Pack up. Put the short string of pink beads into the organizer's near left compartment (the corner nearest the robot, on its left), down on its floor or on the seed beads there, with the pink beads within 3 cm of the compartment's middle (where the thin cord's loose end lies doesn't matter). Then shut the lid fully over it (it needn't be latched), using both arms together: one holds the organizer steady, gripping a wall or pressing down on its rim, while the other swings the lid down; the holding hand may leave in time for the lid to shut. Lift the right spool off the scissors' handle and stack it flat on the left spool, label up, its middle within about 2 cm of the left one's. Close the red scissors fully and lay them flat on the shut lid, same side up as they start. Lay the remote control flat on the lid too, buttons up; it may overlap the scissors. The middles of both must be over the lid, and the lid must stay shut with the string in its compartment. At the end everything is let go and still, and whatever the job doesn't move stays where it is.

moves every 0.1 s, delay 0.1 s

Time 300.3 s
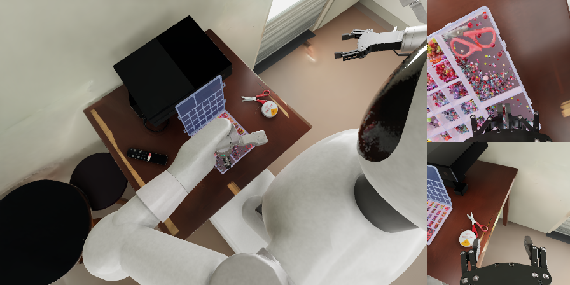C573 R595628370427557538547502588071e658625275 L511698297510599503533500405005e454617238

L500500500500500500506e498496502
L499501500
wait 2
L499498500
L499495500
L497487499501499500500
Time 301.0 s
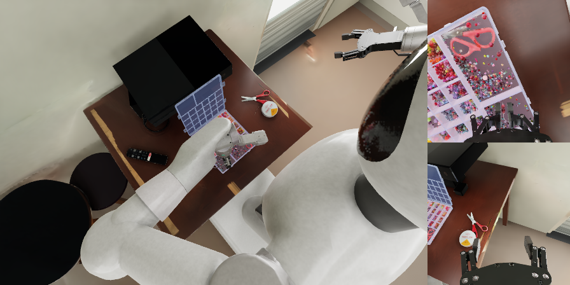C573 R595628370427557538547502588071e658625275 L511697297510599503532500405010e453615237

L495480498
L485471496502497497500
L476465495503496494500
L464462492505494493500e481471453
L459460490506492492500e484469445
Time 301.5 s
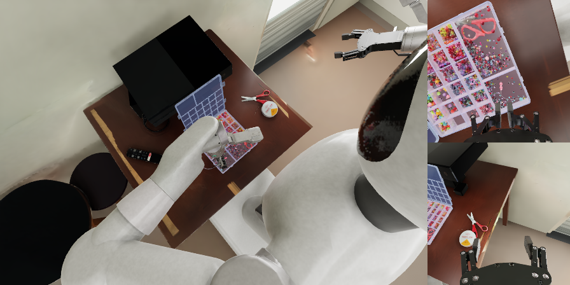C573 R595628370427557538547502588071e658625275 L504683294518598507537500407010e448608226

L455460494506491493506
L457461499506491492506
L462463512506492492507
L463466523506491492500
L467467535506491492505
